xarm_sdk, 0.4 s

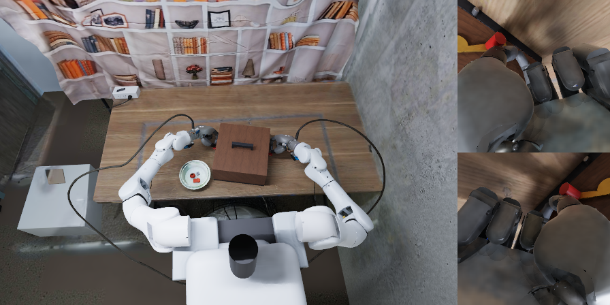R 518 -203 45, -7 40 -91, -97 21 16, 0, tips -40 -160 226, -41 -165 226, -14 -138 140, 5 -143 133, 20 -150 124. L 577 80 43, -23 -34 -91, 97 -19 -17, 0, tips -57 163 213, -58 169 213, -32 150 130, -9 154 129, 2 168 111. Camera -173 44 1332, 47 -2 -88, -6 -100 -1
right.set_servo_cartesian([518.5, -203.5, 45.3, 169.9, 21.8, -105.8])
right.set_gripper_position(0)
right.move_thumb(-40.0, -159.8, 226.3)
right.move_index(-40.6, -164.9, 225.7)
right.move_middle(-14.2, -138.3, 140.1)
right.move_ring(4.9, -143.2, 133.3)
right.move_little(20.4, -149.9, 123.8)
left.set_servo_cartesian([577.1, 80.3, 43.3, -169.3, 22.1, 82.8])
left.set_gripper_position(0)
left.move_thumb(-56.6, 163.3, 212.9)
left.move_index(-57.6, 169.1, 213.4)
left.move_middle(-32.4, 150.2, 130.1)
left.move_ring(-9.5, 153.7, 128.6)
left.move_little(2.3, 167.9, 110.9)

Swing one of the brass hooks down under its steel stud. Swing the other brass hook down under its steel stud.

right.set_servo_cartesian([504.9, -200.3, 32.5, 169.2, 21.7, -105.8])
right.move_thumb(-40.1, -159.6, 226.4)
right.move_index(-40.6, -164.8, 225.6)
left.set_servo_cartesian([566.1, 81.9, 32.1, -169.0, 21.9, 82.6])
left.move_middle(-32.4, 150.2, 130.2)
left.move_little(2.2, 168.1, 110.8)
